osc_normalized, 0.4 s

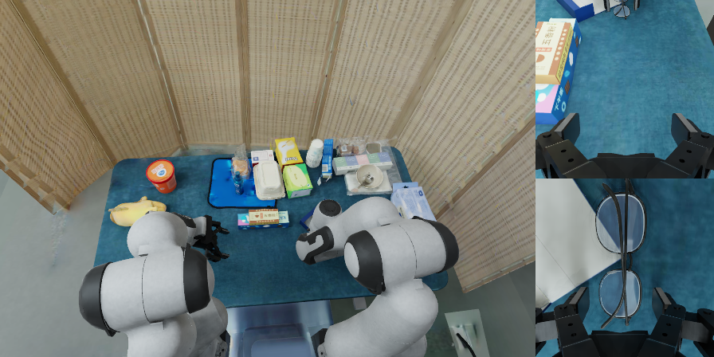R 375 -164 22, 0 -1 -100, -98 -18 1, 60. L 329 181 116, 7 -70 -71, -99 -11 0, 85. Camera -84 47 1225, 54 -1 -84, 3 -100 3

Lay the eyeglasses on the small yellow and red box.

[0.004, -0.002, 0.001, 0.000, 0.000, 0.000, 1.00, 0.000, 0.000, 0.000, 0.000, 0.000, 0.000, -1.00]
